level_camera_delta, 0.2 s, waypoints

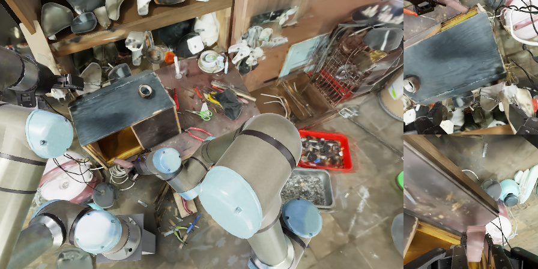R -290 895 342, -59 77 23, -36 0 -93, 25. L -403 534 446, -3 87 49, -100 1 -7, 88. Camera 954, -1 88 48, 100 2 0

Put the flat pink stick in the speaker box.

R487502507500506500475
